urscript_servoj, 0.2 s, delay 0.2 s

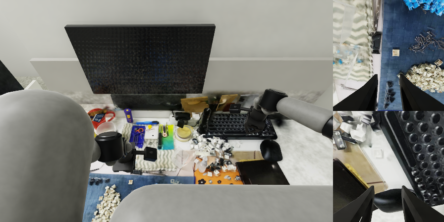R joints -29 48 -42 -93 -17 51 -62, 500 -299 120, 1 0 -100, 89 -46 1, 34. L joints -18 71 -60 -134 -24 55 -51, 323 207 118, -1 0 -100, -100 -6 1, 27. Torso joints 709. Base. Camera 63 62 715, 68 1 -74, 1 -100 0
servoj([-0.4976, 0.8310, -0.7313, -1.6193, -0.2896, 0.8826, -1.0815]) # right
rq_move(158) # right
servoj([-0.3143, 1.2379, -1.0480, -2.3457, -0.4119, 0.9513, -0.8923]) # left
rq_move(178) # left
set_torso([0.709])
set_base([0.000, 0.000, 0.0000])

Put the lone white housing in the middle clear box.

rq_move(154) # right
rq_move(176) # left
set_base([0.017, -0.001, 0.0000])
